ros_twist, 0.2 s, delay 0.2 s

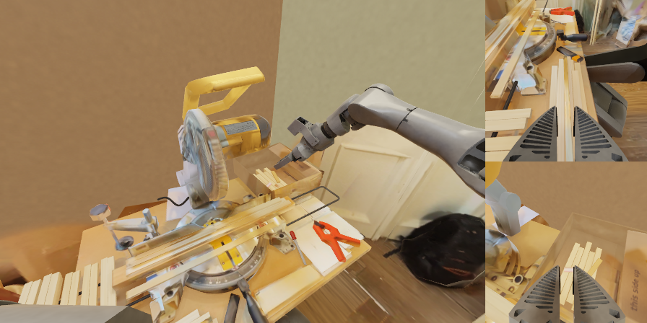R 539 -94 187, 35 51 -79, 82 -57 0, 24. L -38 295 74, 34 -57 -74, -86 -50 -1, 31. Base. Camera -123 32 636, 83 3 -55, 3 -100 0

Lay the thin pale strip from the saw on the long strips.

right_twist: {linear: {x: 0.000, y: 0.000, z: 0.000}, angular: {x: 0.00, y: 0.00, z: 0.00}}
right_gripper: {position: 0.025}
left_twist: {linear: {x: -0.024, y: 0.022, z: 0.142}, angular: {x: 0.00, y: 0.02, z: 0.00}}
left_gripper: {position: 0.060}
cmd_vel: {linear: {x: 0.000, y: 0.000}, angular: {z: 0.00}}
